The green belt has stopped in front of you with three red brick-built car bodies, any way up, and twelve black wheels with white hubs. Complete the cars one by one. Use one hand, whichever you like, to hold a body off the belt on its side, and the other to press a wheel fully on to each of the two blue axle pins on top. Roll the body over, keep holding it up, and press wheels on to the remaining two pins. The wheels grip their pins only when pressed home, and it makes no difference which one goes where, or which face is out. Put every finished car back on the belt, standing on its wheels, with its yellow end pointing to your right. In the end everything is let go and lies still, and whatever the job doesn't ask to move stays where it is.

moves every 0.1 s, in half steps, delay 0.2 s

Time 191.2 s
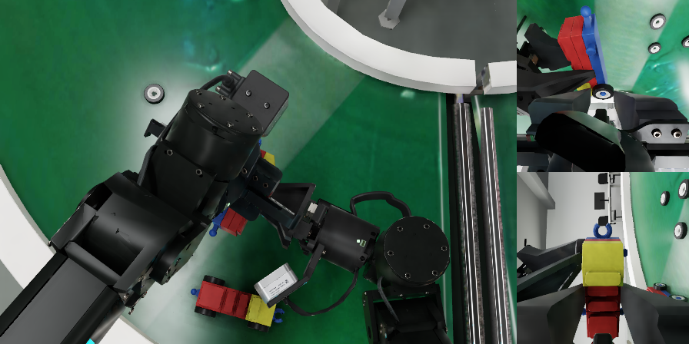C576 R498658286410501544500600499031 L502653294531583546418500557027

L498502498
hold
L498502498
hold
L498502498
L498504498
L498502498
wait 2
L500502498500502500514
L500500498500500500510
L502488500500500500507
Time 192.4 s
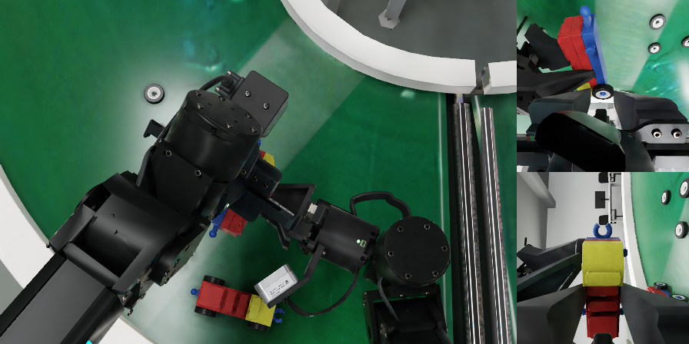C576 R498657285410501543500600499031 L501653294531583546418500557028

L506476499
R501502504 L500464502498504500500
R502508502 L495454507500506500500
R502512502 L477474526500516500508
R502512502 L462500541498524502508
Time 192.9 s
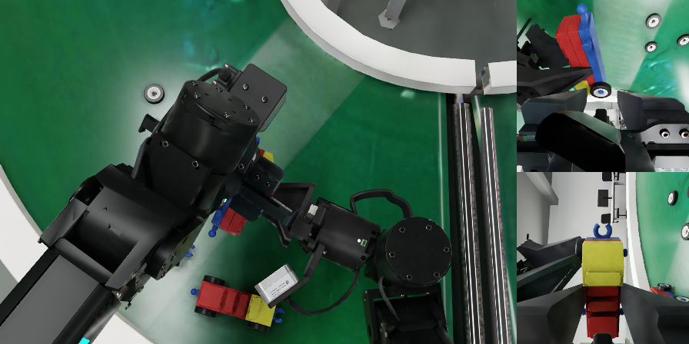C576 R498656285409499542500600502031 L501649294530584545418499557037

R502512502 L461512539498520502505
R502512502 L475528528502520500500
R502510502 L484542522503520497500
R502510502 L485554524503518497500
R502508502 L481554527505516497500
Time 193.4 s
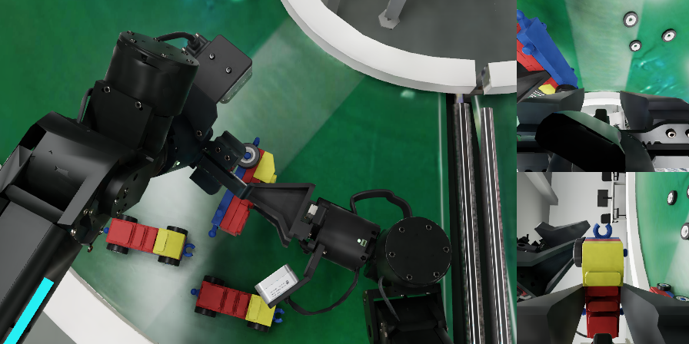C576 R498656285409499542500600502031 L492653301534586538425500567044

R500504502 L479554525507516494500
L478554523507516494500
L482550520507516494500
L483544518507514494500
L489534515507514494500
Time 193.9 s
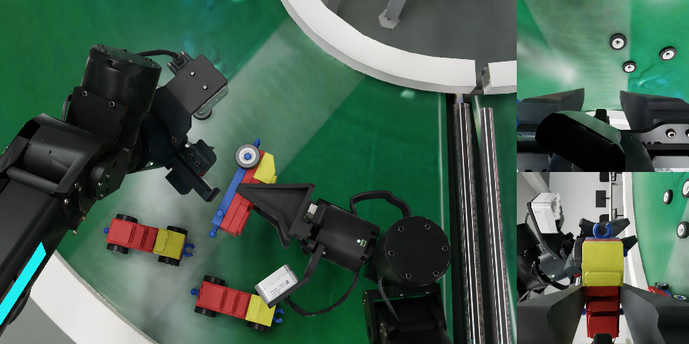C576 R498657285410500543500600500031 L484669304538586534433500574044

L498520511505510495500
L500514508505508495500
L499514506505508495500
L499514504505506495500
L499510506505506495500
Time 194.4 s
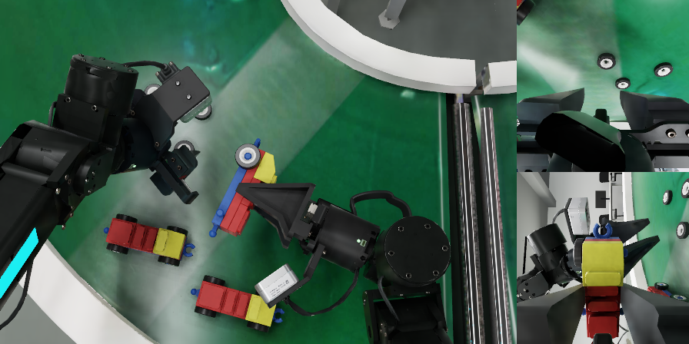C576 R498657285410500543500600500031 L480678306541585533437500578044

L502506508505506495500
L504500507505504495500
L505502505503504497500
L505504505
L503508505
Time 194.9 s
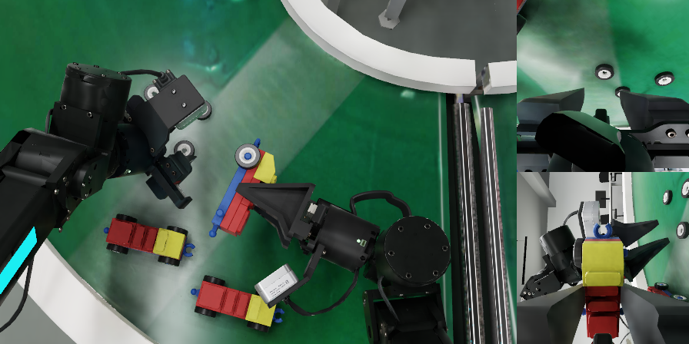C576 R498657285410500543500600500031 L479682306543584532439500579044

L505502505
L507496505503502495500
L508492507503502495500
L507492505
L507490505
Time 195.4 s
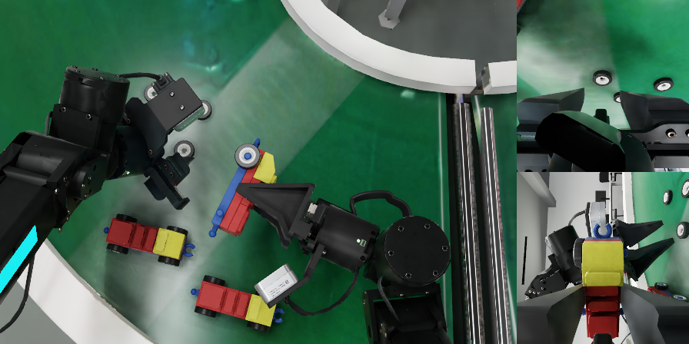C576 R498657285410500543500600500031 L478684306543584532439500579044

L508490507
L507492505
L509492504
L509490504
L508490507
L507492505
L507492505
L509490504
L510502508
L512512508503502495500
L512512508503502495500
L511508506
L512506508503502495500
L511508506
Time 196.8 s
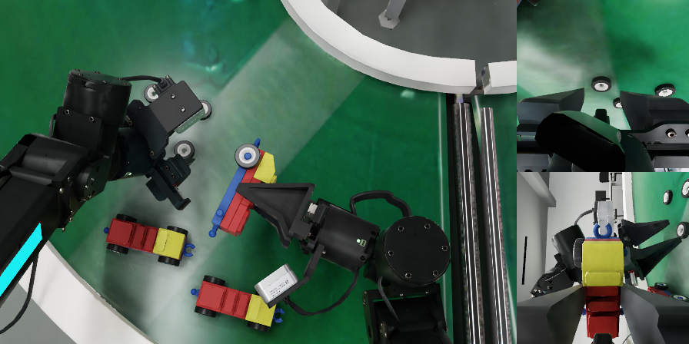C576 R498657285410500543500600500031 L478687306543584532439500579044

L511506504
L511506504
L511506504
L511502504
L511496504
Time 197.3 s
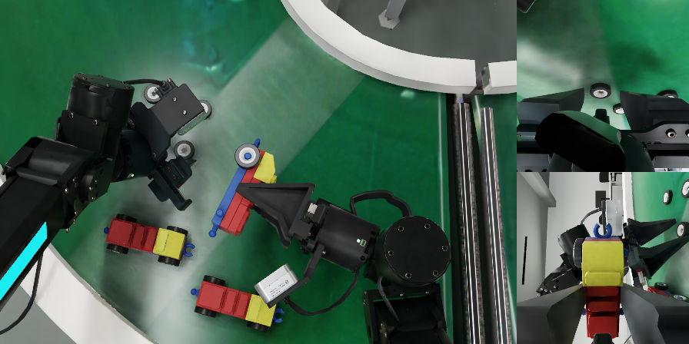C576 R498657285410500543500600500031 L478690306543584533439500579044

L511494504
L511496504
L511496504503502497469
L511496502503502497469
L509496502502502498481
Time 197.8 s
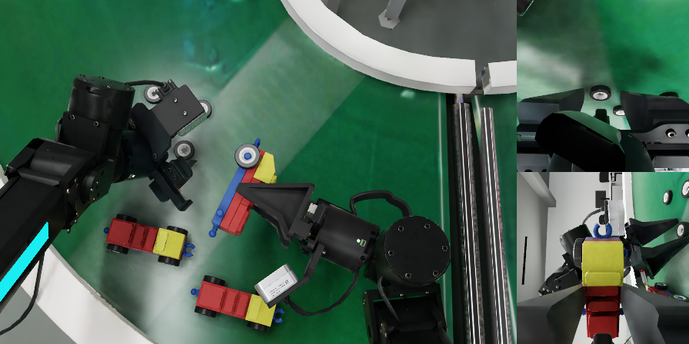C576 R498657285410500543500600500031 L478690307544584533439500580038

L505496503502502498487
L504496501502502498487
L506496501502502498487
L507496503
L507496503
L504496501
L504496501
L507496503
L507496503
L504496501
L506496501
L507496503
L505496503
L504496501
L506496501
L507496503
L506480501
L506462501
L512432489500508500490
L517404484502514500490
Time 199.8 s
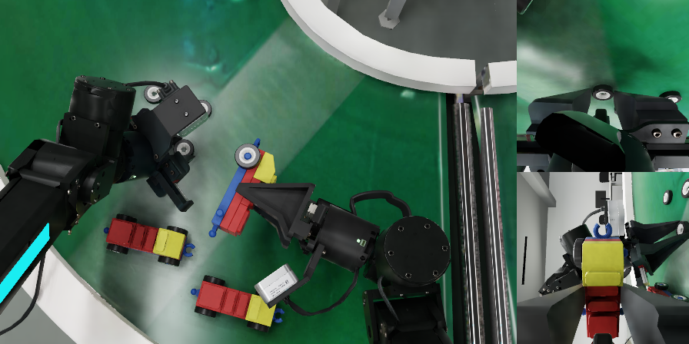C576 R498657285410500543500600500031 L479690306544584532440501580027

L523392466500520500490
L524390452498524500490
L527394437498528498490
L528398430498532498490
L533406427500534498490
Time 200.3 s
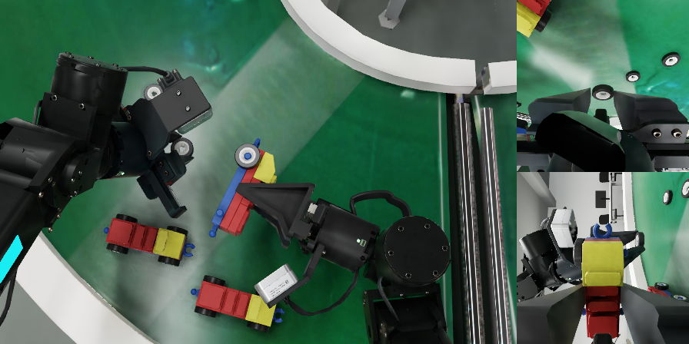C576 R498657285410500543500600500031 L481670300545585526449501586027

L537412424502536498490
L540430430503536495490
L539442436503534495490
L533462456503524495490
L525474472503516495490
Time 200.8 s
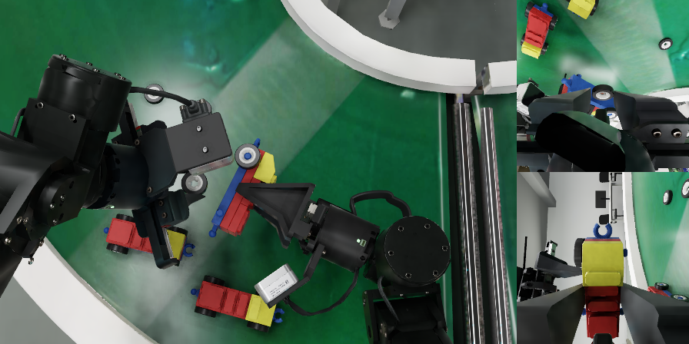C576 R498657285410500543500600500031 L488651284550585514472501596027

L519480484503512495490
L517482486503510495490
L518482488503508493490
L517486492503506493490
L517494494503506493490
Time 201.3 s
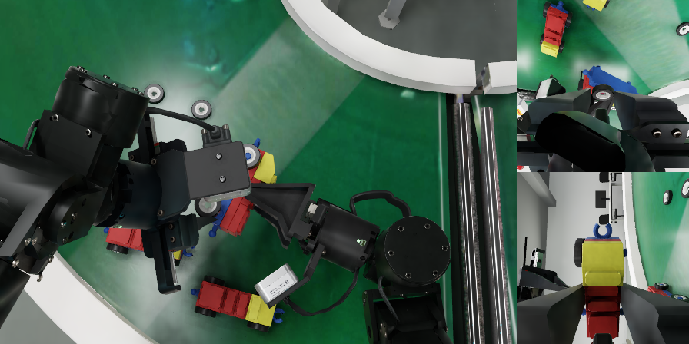C576 R498657285410500543500600500031 L491649279551585509481501598027

L517496494503504495490
L516492497503504495490
L510488500503502495490
L508486500
L508486500
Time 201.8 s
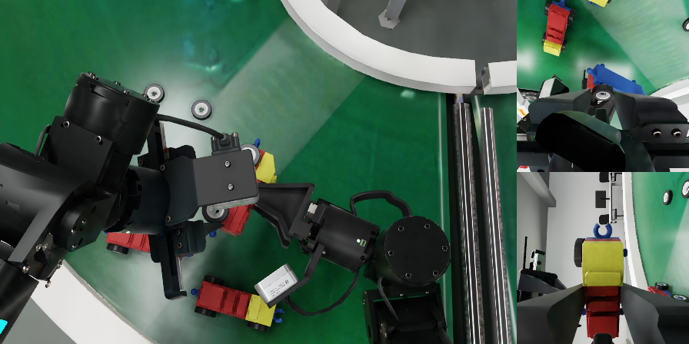C576 R498657285410500543500600500031 L493650278552585508484501599027

L506488501
L506486501
L508486500
L508486500
L506488501
L506488501
L508486500
L508488500
L506488501
L510484498
L512480497
L512482497
L510484498
L508484500
L506484501
L506486501
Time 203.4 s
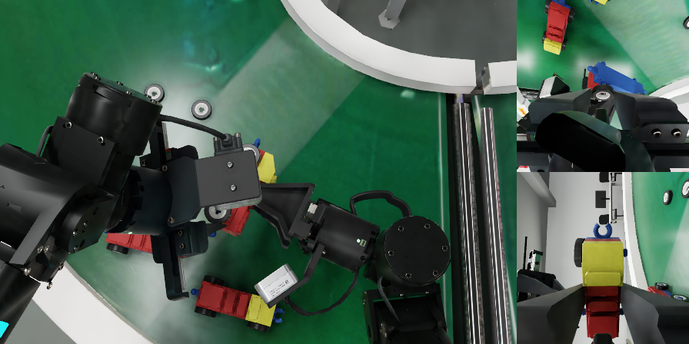C576 R498657285410500543500600500031 L494649277552585508484501599027

L506488499
L506488499
L506488499
L506488499
L506488501
L506488501
L506488499
L506488499
L506488499
L506488499
L506494499
L506502499
L506508499
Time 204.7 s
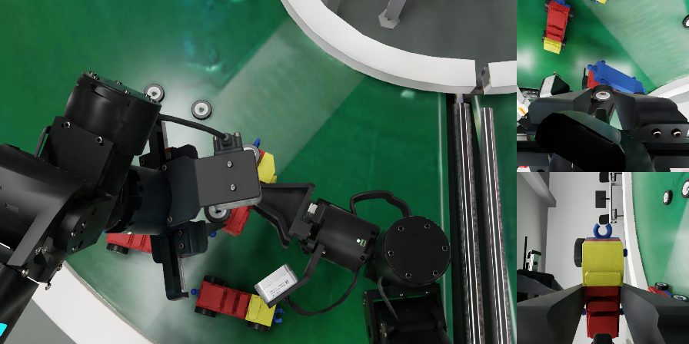C576 R498657285410500543500600500031 L494649278553585509484500599027

L506510499
L506508501
L506508501
L504512499
L502514500
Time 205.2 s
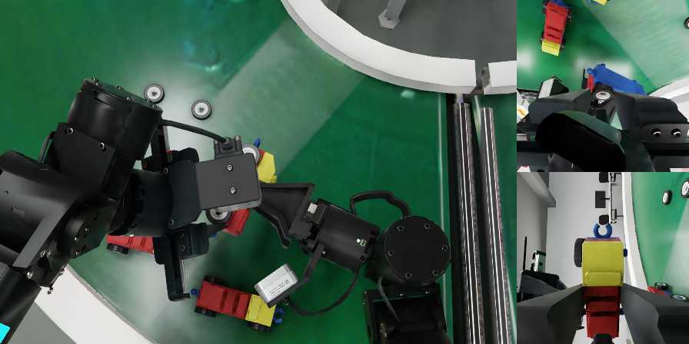C576 R498657286410500543500600499031 L494651278553584509484500599027

L502506500
hold
hold
hold
hold
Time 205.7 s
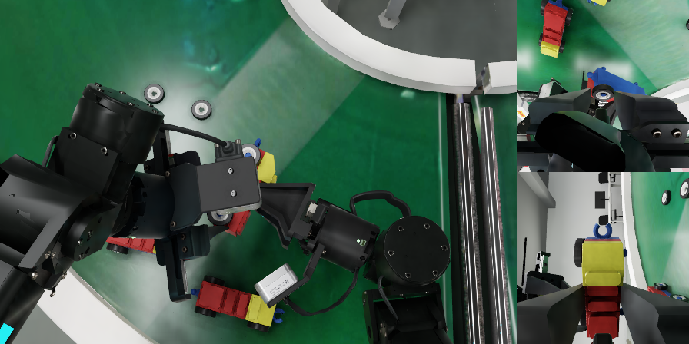C576 R498657286410501543500600499031 L494653277554584509484499599027

hold
L502500500500500500514
L502498500500502500510
L502486500500502500507
R500506498 L502472502
R500506498 L496460509500498500500
R500504500 L489456517500494500500
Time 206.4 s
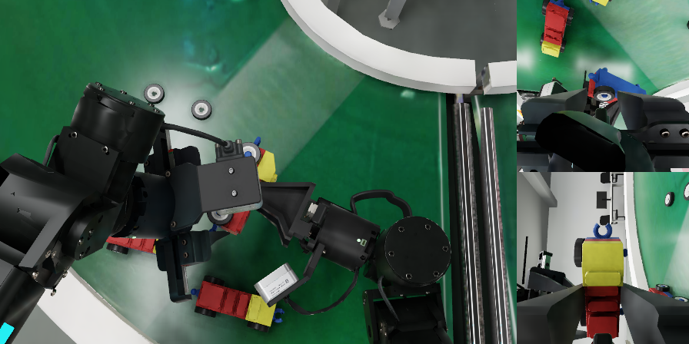C576 R498657286410500543500600501031 L494652277554584509484500599037

R500504500477498509490 L473476537498486500508
R500504500455498520490 L459496554498480502508
R500506498446498524490 L454508559498478502500
R502506498437498530490 L466522559501478504500
R502506498428498534490 L476534560500476502500
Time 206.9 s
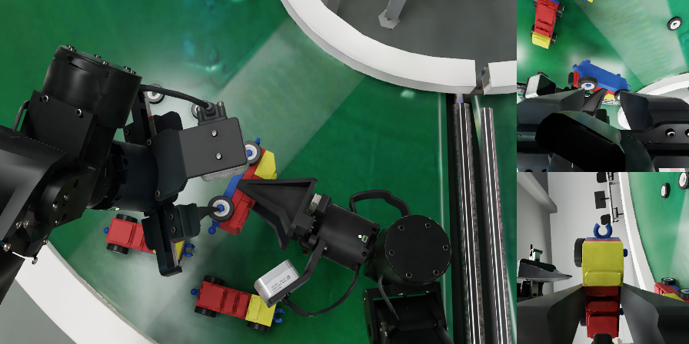C576 R498656286410500543495599490031 L491646283553584512478500598044

R502506498420498538490 L483544565500474502500
R502508500444500525490 L487528546502482502500
R502508500444500525490 L493530544502480502500
R502508500433500529490 L495538554502474502500
R502506500422500535490 L496552564502470502500
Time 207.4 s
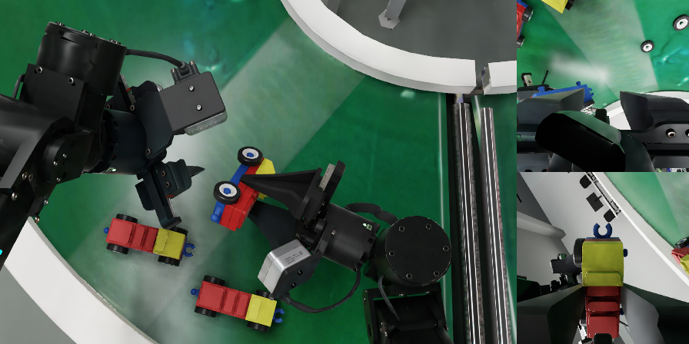C576 R498656286410499543473580446031 L486654295549585519461501592044

R502506500416500539490 L498554564502468502500
R502504502415500541490 L500552564504466499500
R502504502420500538490 L499548560504468499500
R502504502418500538490 L500546555503470497500
R502504502420500538490 L499542549505472497500
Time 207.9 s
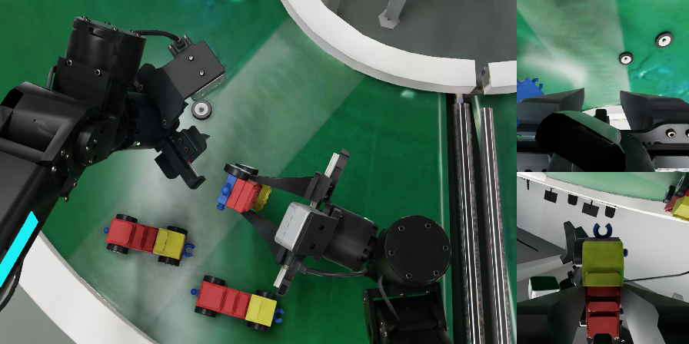C576 R498657285410500543459529414031 L485665307543585530442501582044

R502506502426500535490 L500536545505476497500
R502506502452500523490 L501522531504484499500
R502504502453500520490 L499518525504488499500
R502504502450500523490 L499514525506488499500
R504504501448500524490 L500516527506488499500
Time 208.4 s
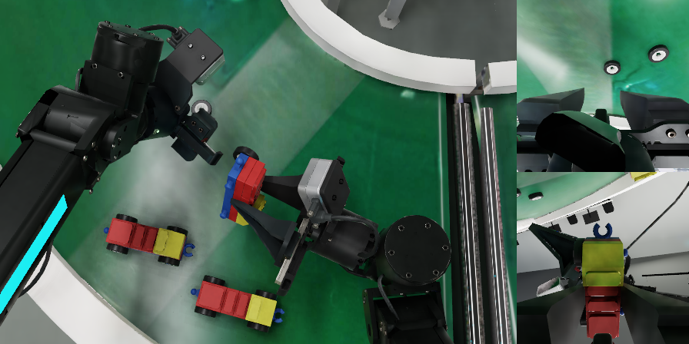C576 R498657285410499543460469414031 L485676316538585537428501570044

R504502501457500520490 L498520521504490499500
R502502502463502516490 L498516517502492502500
R502502502476500511490 L497510515502494502500
R502502502465500518490 L499510513502494502500
R502500502450500525490 L499508513504494499500
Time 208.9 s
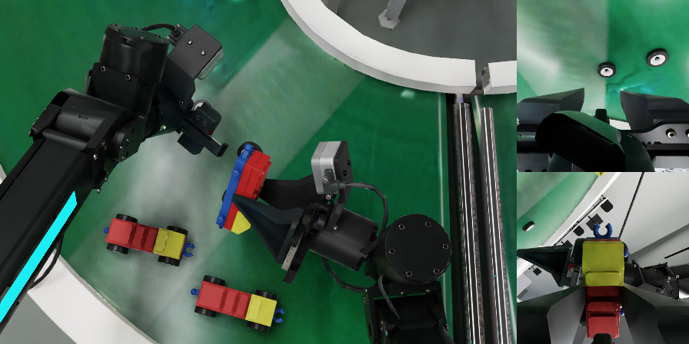C576 R498657285410500543468434432031 L485680319536584541423501564044

R502502502437500530490 L499510515504496499500
R502504502453500520490 L498510511
R502504502444500526490 L498506509
R502504502428500534490 L498500509
R502502502433500531490 L498500509
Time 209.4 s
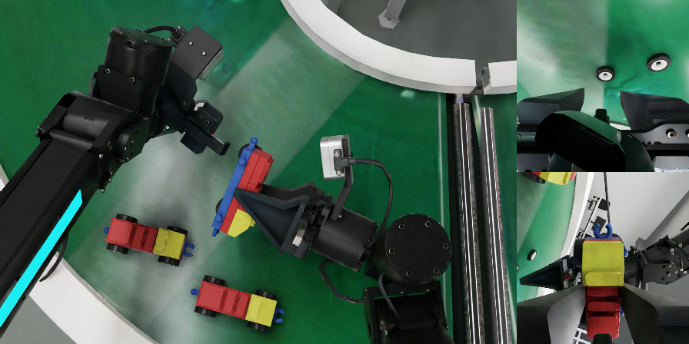C576 R498657285410500543482409463031 L485682320536583542422502563044

R502502502450502523490 L497500507
R502502502474502512490 L497500507
R502502502491502504490 L498500509
L498500509
L497500507
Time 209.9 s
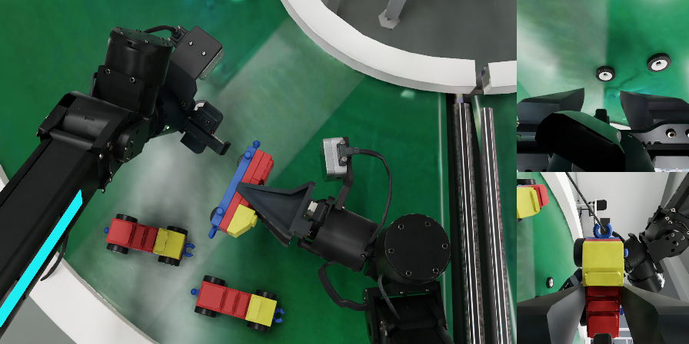C576 R498657285410500543500400501031 L485682320536583542422502563044

L497498507
L498498509
L497498507
L497498507
L497498507
L497498507
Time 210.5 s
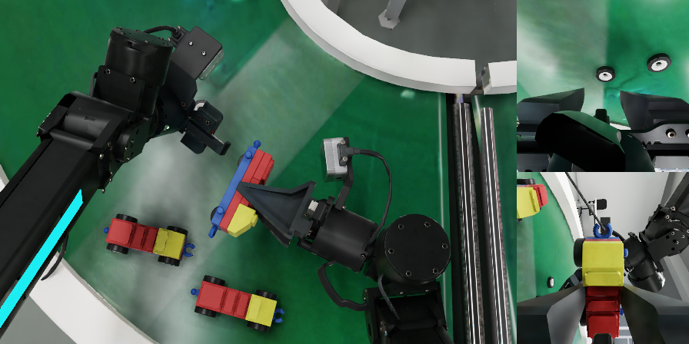C576 R498657285410500543500400501031 L485683320536583542422502563044

L498498509
L498498509
L497498507
L496510509
L496522509
L496522509
L496520509
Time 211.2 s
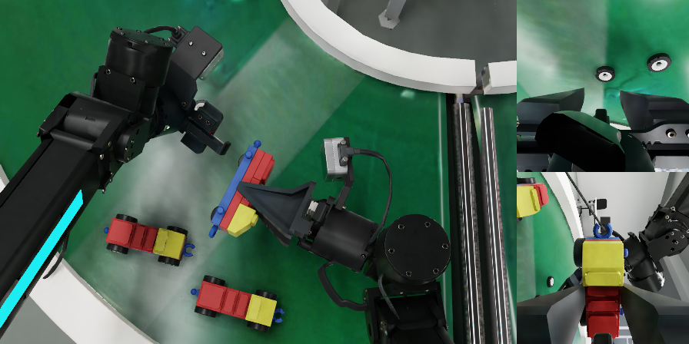C576 R498657285410500543500400501031 L485683321536583542422502563044

L496516511
L494516510
L493516508
L495514507
L497514507
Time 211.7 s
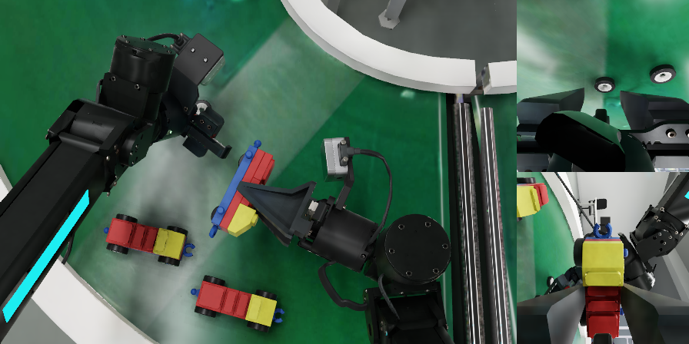C576 R498657286410500543500400501031 L485688321536583542422502563044

L497512507
L496506509
L496502509
L495502507
L495500507504498501469
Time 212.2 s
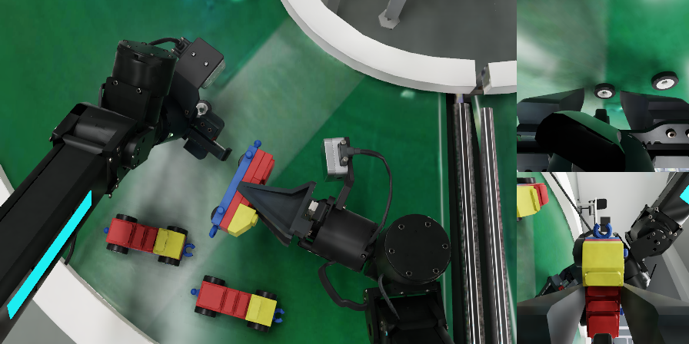C576 R498657286410500543500400501031 L485690321536583542422502563044

L495500507504498501469
L496498509502498502481
L495498507502498502487
L495498505502498502487
L495500507502498502487
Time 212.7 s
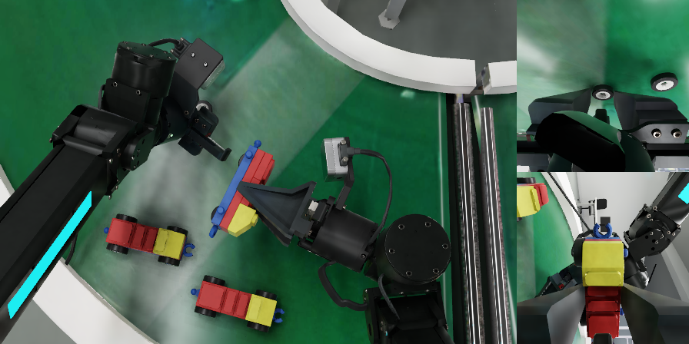C576 R498657286410500543500400501031 L485690321536583543422501562027

L495498507
L495498507
L495498507
L495498507
L495498507
L495498507
L497498507
L499500504
hold
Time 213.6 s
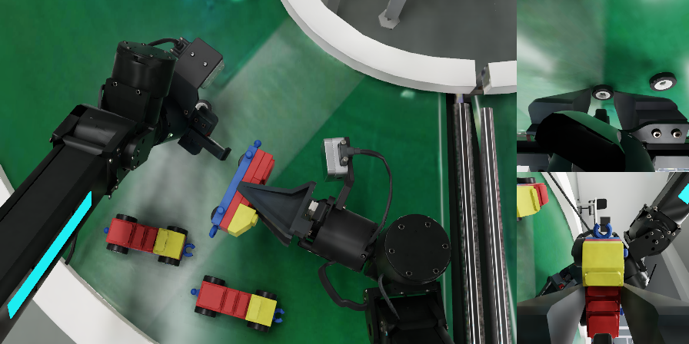C576 R498657286410500543500400501031 L484690321535583543422501562027

hold
L498482502
L499466504
L503434493
L507408484500502500490
L512390469502504500490
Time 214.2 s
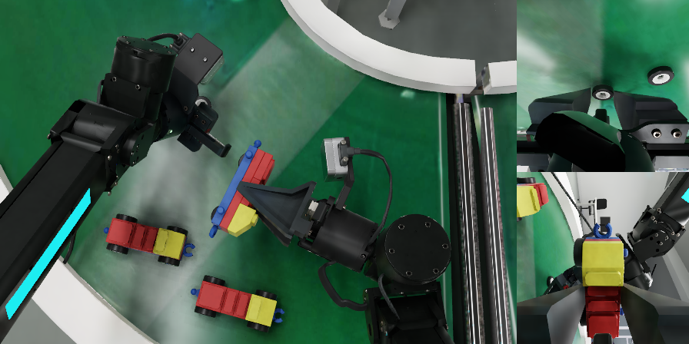C576 R498657286410500543500400501031 L484687321534583543421500562027

L516392451500508500490
L521400436498510500490
L524404431498512500490
L535414425498514500490
L545422423498518498490
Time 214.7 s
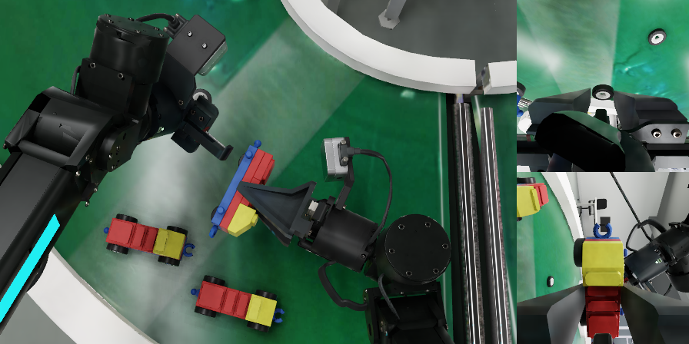C576 R498657286410500543500400501031 L487665315536583543423500564027

L543446433498516498490
L534466450500514498490
L525478464500510500490
L518486471500508500490
L517490476500508500490
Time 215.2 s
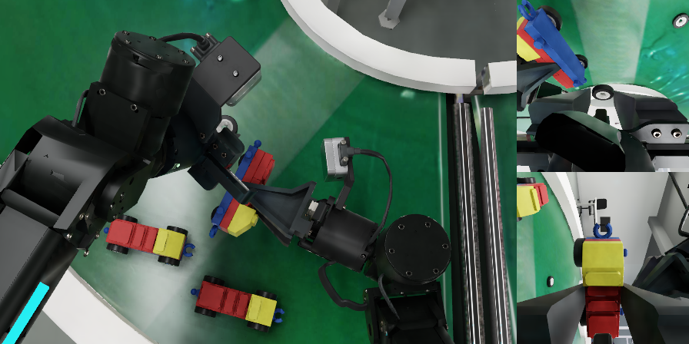C576 R498657286410500543500400501031 L496649300541583539430501572027

L516490480500506500490
L517494482500506500490
L515494482500506500490
L512492487
L510498490
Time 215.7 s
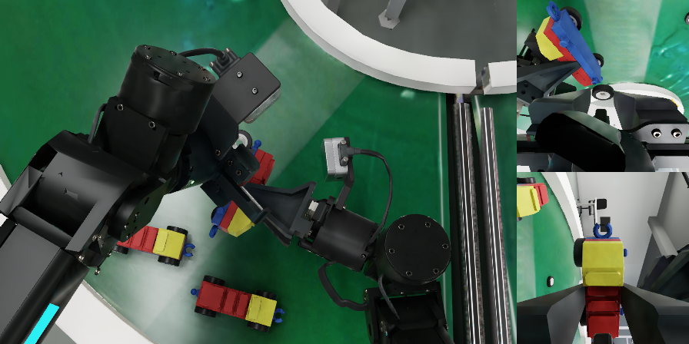C576 R498657286410500543500400501031 L499648296542583537433501574027

L509504494500504500490
L509506496
L506502499
L506502499
L504502499
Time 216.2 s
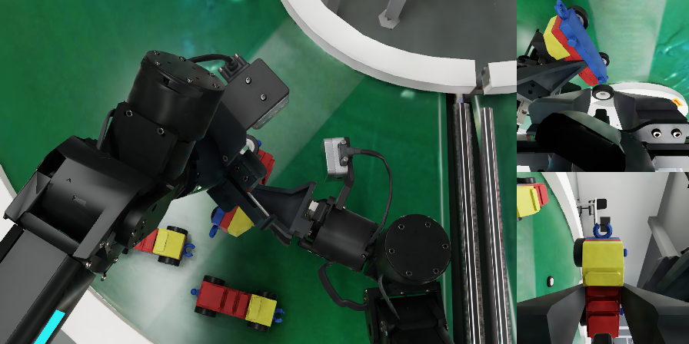C576 R498657286410500543500400501031 L501648294542583536434501575027

hold
hold
hold
hold
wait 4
L501500496
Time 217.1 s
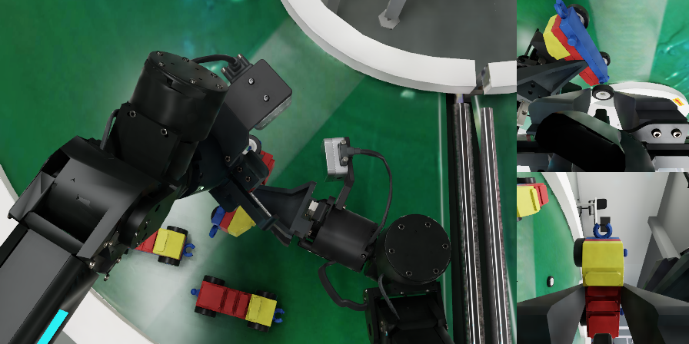C576 R498657286410500543500400501031 L502648294543583536435501576027

L501500494
L499498496
L500494498
L500492500
L500494500
L500494500
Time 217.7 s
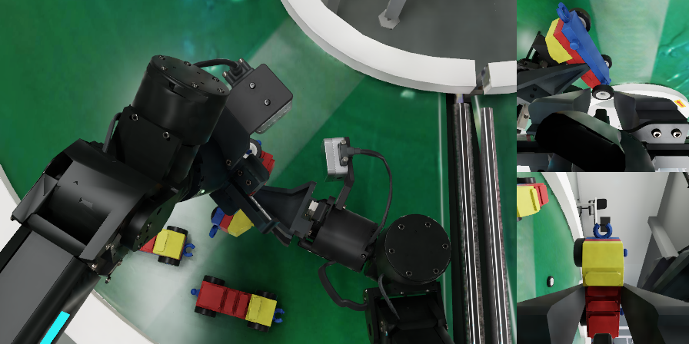C576 R498657286410500543500400501031 L502649294543583535435501576027

L500494500
L500494500
L500494500
L498494500
L500494500
L500494500
L500496500
L500496500
L498496500
L498496500
L498500500
L498506502
L498512502
L498514500
L498514500
L498512502
L498514500
L496516499
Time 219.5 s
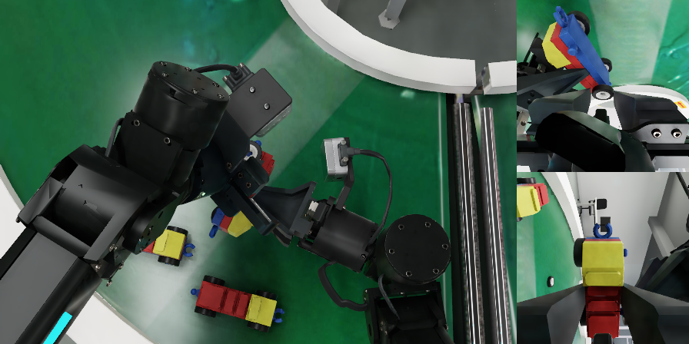C576 R498658286410501544500400501031 L502651294543583536435501576027

L496510499
L496504499
L498504498
L496504499
L496504499
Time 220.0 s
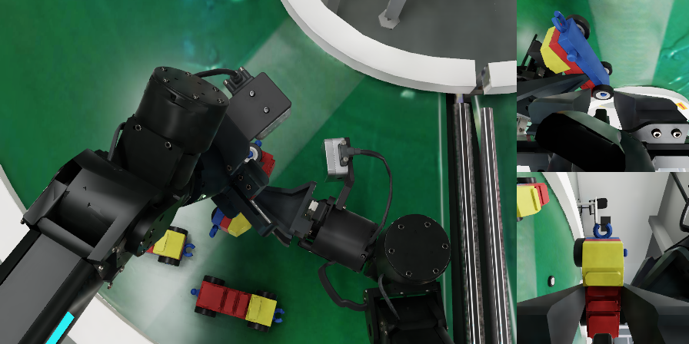C576 R498658286410501544500400501031 L502653294544582536435501576027

L496504499
L496504499
L496504499
L498504498
L498504498
L498504498
L498504498
L498504498
L498500498498500500514
L498498498498500500510
L500486498498500500507
L502474500
L500462508500498500500
R500506500 L496454517502494500500
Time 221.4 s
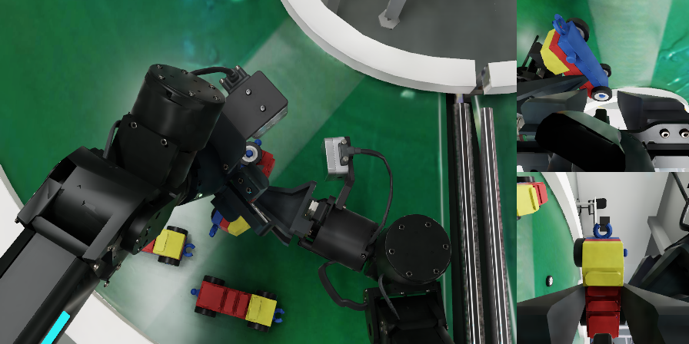C576 R498657286410500544500400500031 L501652294543583535435501576037

R500506500 L480474541502484500508
R500506500 L466498559500476500508
R502506500 L462510560500476500505
R500504500 L463520555502476500500
R500504500 L467526554504478499500
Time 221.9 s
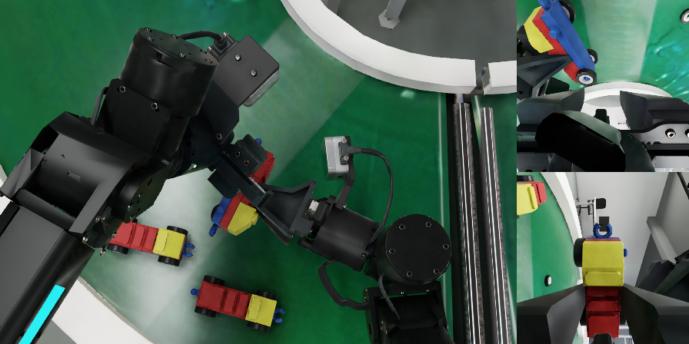C576 R498657286410500544500400499031 L497648301539584538429501570044

R500506500 L470536558504478499500
R502506500 L463544557504476499500
R502504500 L463544555503476497500
R500504500 L462544553503476497500
R500506500 L460544550503476497500
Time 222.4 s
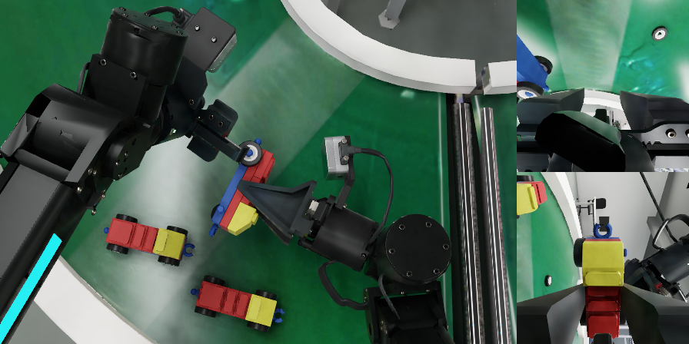C576 R498657286410500544500400499031 L489657311531584544418501557044

R500504500 L459548546504478499500
R500504500 L459546546506478499500
R500506500 L458546544506478499500
R500506500 L463542539506480499500
R500504500 L470534531506484499500
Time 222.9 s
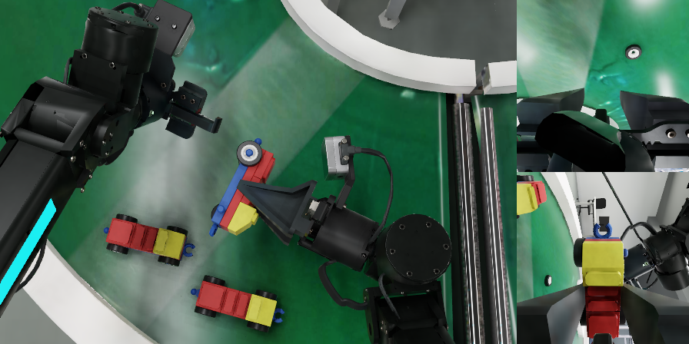C576 R498657286410500544500400499031 L477670321523585548409501542044

R500504500 L481520525506488499500
R500504500 L484516522505490497500
R500504500 L486516519505492497500
R500506500 L487518515504492499500
L491512514504492499500
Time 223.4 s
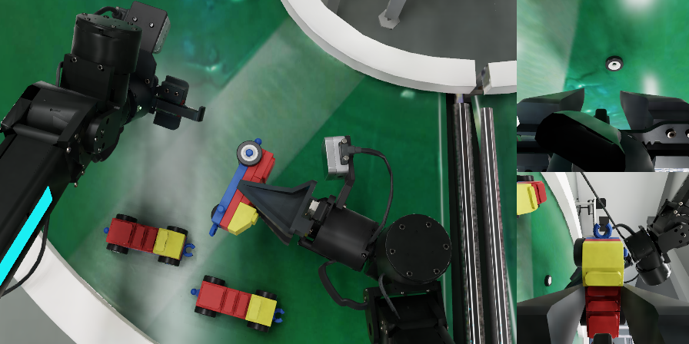C576 R498657286410500544500400500031 L471677325518584551406500533044

L491508514504494499500
L493506514504494499500
L494508511
L496510511
L496512511
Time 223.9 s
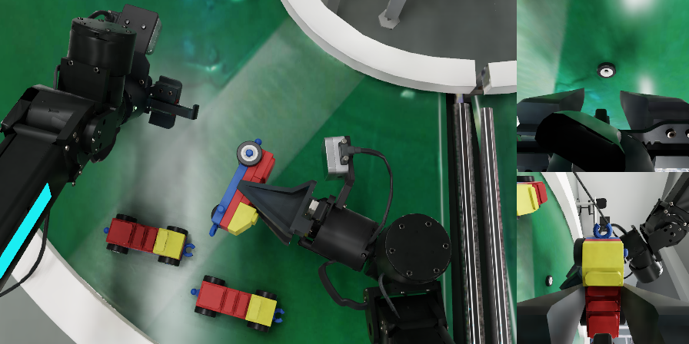C576 R498657286410500544500400500031 L469681326517584552405500530044

L496508509
L498502509
L500496510
L500496510
L502496508
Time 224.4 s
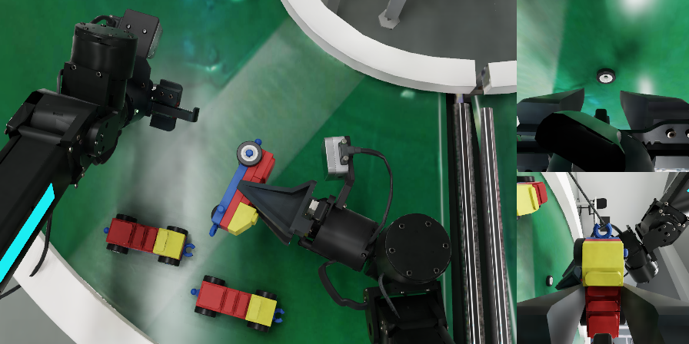C576 R498657286410500544500400500031 L468683326516584552405500530044

L502496510
L500496510
L500494508
L502494510
L500494510
L500494510
L502494508
L502494508
L500494510
L501506512
L501516512
L501518512
L500516510
L500512510
L500512510
L500510510
